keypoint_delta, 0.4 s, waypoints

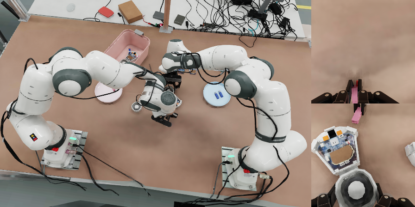R 109 1104 587, -5 89 -45, -100 -1 10, 66. L 91 1099 412, 7 99 13, -90 0 43, 14. Camera 1122, 1 91 41, 100 -2 0

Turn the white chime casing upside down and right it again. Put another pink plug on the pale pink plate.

R500503500460500503539500495 L491497496512500496487501508
